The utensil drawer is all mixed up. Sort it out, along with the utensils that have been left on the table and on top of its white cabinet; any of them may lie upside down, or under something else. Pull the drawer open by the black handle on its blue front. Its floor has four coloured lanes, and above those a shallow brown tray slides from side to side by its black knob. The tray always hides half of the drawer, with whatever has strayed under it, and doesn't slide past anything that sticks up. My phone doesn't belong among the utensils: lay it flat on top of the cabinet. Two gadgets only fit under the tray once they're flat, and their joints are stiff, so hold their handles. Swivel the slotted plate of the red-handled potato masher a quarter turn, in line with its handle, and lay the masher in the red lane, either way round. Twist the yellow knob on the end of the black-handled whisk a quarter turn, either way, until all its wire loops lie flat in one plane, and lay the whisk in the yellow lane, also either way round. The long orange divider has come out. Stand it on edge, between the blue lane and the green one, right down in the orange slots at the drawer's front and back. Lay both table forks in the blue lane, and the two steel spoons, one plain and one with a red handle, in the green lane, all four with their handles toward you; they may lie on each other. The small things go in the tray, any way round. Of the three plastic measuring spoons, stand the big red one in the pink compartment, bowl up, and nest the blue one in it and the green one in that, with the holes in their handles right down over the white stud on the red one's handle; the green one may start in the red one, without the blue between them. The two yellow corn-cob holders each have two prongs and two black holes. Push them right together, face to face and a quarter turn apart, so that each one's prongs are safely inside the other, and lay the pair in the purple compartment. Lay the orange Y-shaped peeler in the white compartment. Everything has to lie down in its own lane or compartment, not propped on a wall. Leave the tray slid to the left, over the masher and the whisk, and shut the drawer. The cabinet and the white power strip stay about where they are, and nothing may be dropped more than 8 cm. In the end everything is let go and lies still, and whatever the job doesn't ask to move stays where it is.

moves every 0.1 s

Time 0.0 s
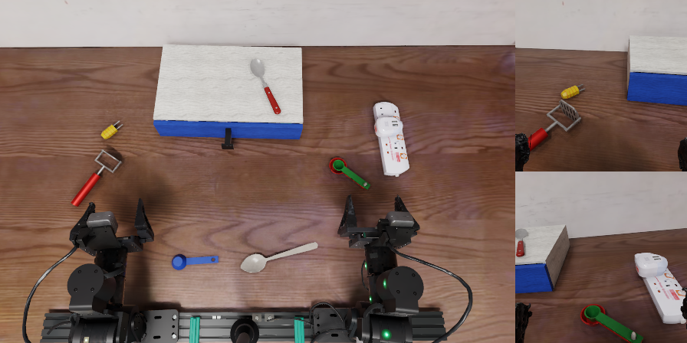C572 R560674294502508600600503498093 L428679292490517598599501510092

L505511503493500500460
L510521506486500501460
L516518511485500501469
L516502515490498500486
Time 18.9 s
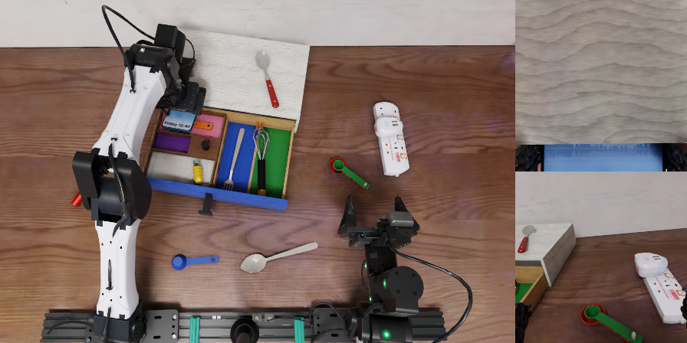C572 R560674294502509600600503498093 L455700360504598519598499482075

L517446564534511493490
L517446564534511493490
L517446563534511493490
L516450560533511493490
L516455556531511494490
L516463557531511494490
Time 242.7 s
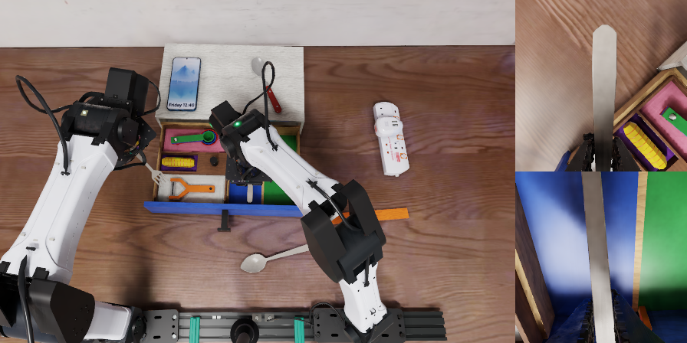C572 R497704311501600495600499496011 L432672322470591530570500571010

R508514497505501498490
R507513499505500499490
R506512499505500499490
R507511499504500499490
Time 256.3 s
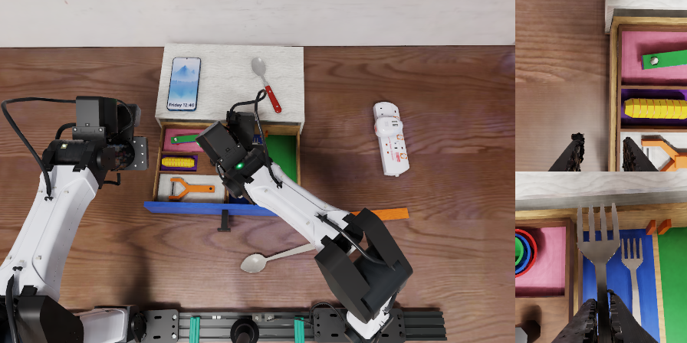C572 R491695330498581559600504499007 L435682322503591542600498498023

R507504503501502496494 L491501501500497502500
R505505502500502497494 L494500500
R503505501 L498500500
R502506501
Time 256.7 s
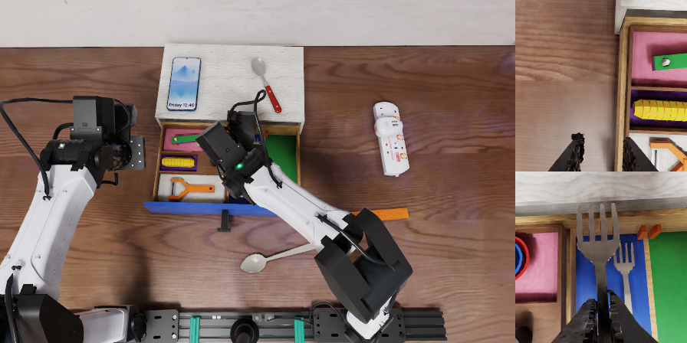C572 R492695330501580560600501497007 L433682322500591542600500500023

R501506500
R500505500
R499502500
hold
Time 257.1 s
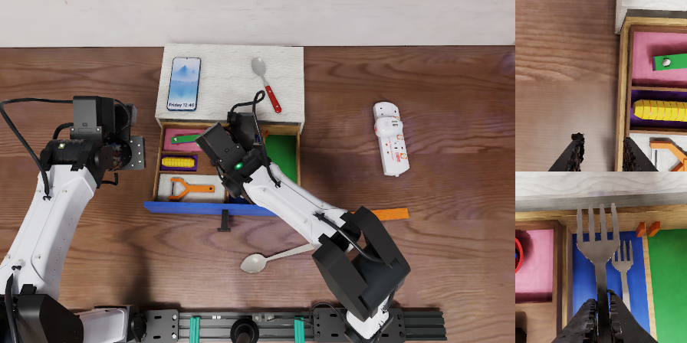C572 R492696330502580560600499497007 L433682322500591542600500501023

hold
R499498501
R499498501
R499498501
R499498501
R499498501
R499498501
R499498501
R499498501
R499498501
R499498501
R502507498500500499494
R505515495500501497494
R505522495502502497494
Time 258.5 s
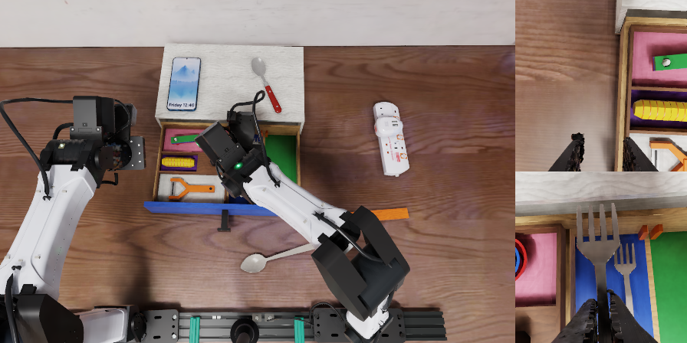C572 R492696331502579561600501496007 L433682322500591542600500501023

R507531494502502497494
R508536492502502496494
R508536491502502495494
R507532492503501495494
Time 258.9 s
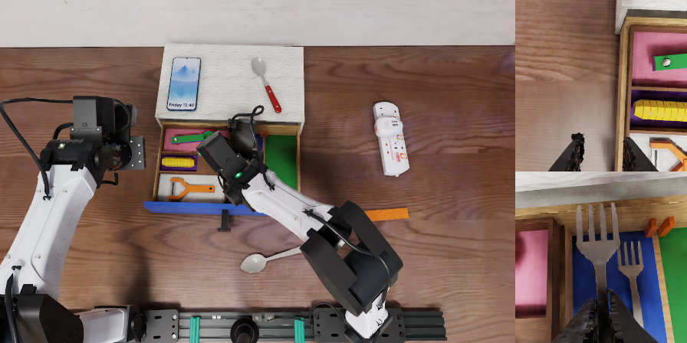C572 R491703332502576565600502495007 L433682322500591542600500501023

R506530493503501496494
R507528494503501496494
R507527494502501496494
R507524493501500497494
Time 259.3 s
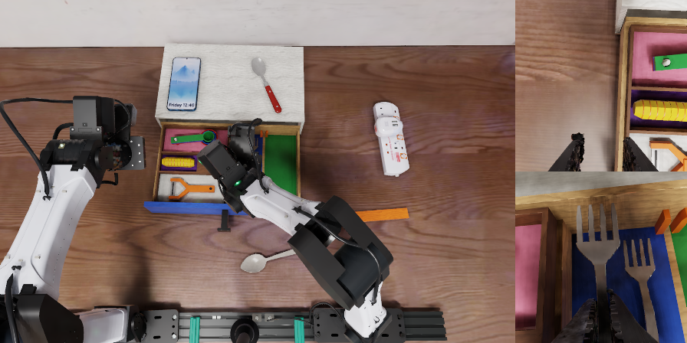C572 R490708333501572569600504494007 L433682322500591542600500501023

R507521493500500497494
R507517493500500497494
R506514493500500497494
R507513492499500496494
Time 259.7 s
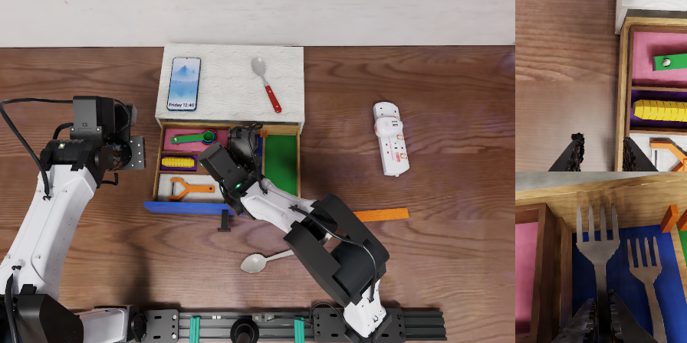C572 R490710333500571571600505494007 L433682322500591542600500501023

R507512492498500496494
R507512492498500496494
R507512492498500496494
R507512492499500496494
R507511492499500496494
R506510493499500496494
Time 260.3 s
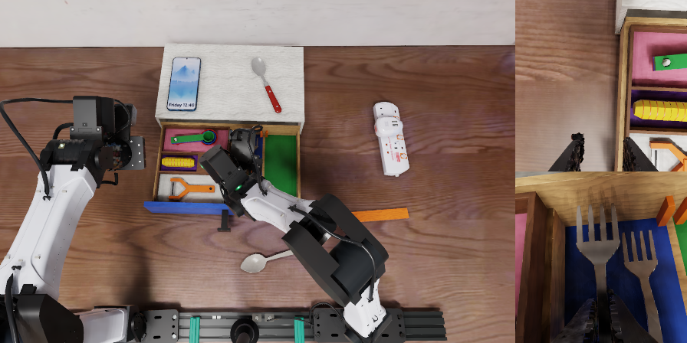C572 R491712333502571570600504494007 L433682322500591542600500501023

R504506495
R504507495
R503507495
R503507495
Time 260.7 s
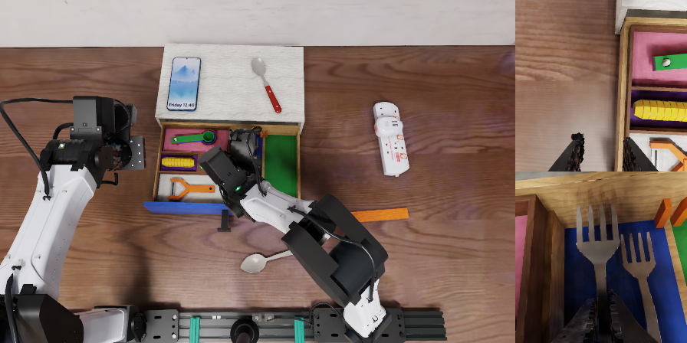C572 R491711333503570571600503493007 L433682322500591542600500501023

R503507495
R502499497499499500514
R500491498501499502512
R499483500502499503508
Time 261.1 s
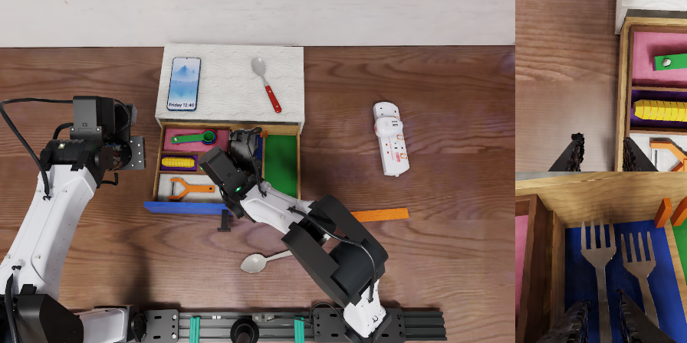C572 R491711332502570572600504493018 L433682322500591542600500501023

R497475503503499504500
R494455506505499506500
R491435509507499508500
R491423508507499508500
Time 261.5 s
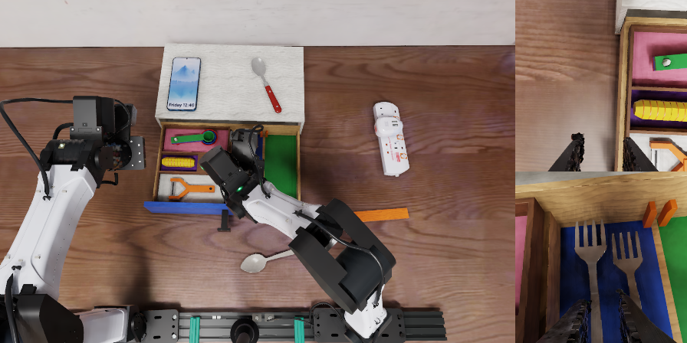C572 R493709331504571570600502493018 L433682322500591542600500501023

R492418508506499507500
R500429504504504509500
R507442501503508511500
R521457496501517516500
